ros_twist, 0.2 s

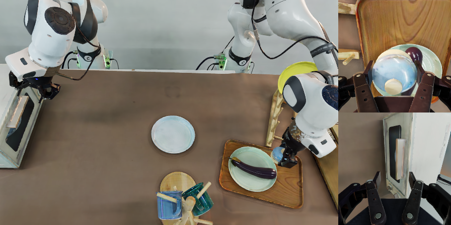R 528 -462 254, 0 -53 -85, 0 -85 53, 60. L 667 409 106, 0 3 -100, 96 -30 -1, 64. Camera 1045 -51 890, -59 6 -81, 2 100 6

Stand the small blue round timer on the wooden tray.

right_twist: {linear: {x: 0.000, y: 0.000, z: 0.000}, angular: {x: 0.00, y: 0.00, z: 0.00}}
right_gripper: {position: 0.060}
left_twist: {linear: {x: 0.069, y: 0.112, z: -0.009}, angular: {x: 0.00, y: 0.02, z: 0.07}}
left_gripper: {position: 0.024}
